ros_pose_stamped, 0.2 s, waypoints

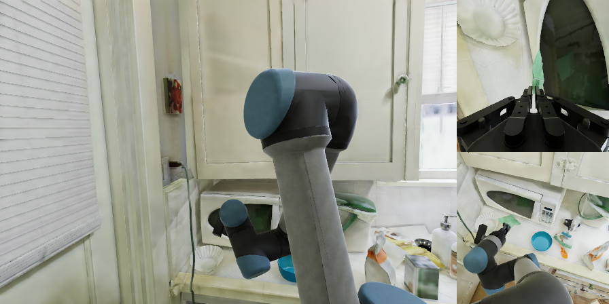R 499 -29 149, 56 -52 -65, 29 -60 74, 5. Camera -157 427 554, 85 -52 -9, -52 -85 -3
pose: {position: {x: 0.4993, y: -0.0292, z: 0.1495}, orientation: {x: 0.870, y: 0.259, z: 0.215, w: 0.361}}
gripper: {position: 0.0048}

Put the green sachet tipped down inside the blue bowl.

pose: {position: {x: 0.4289, y: -0.0817, z: 0.1536}, orientation: {x: 0.926, y: 0.113, z: 0.184, w: 0.309}}
gripper: {position: 0.0002}
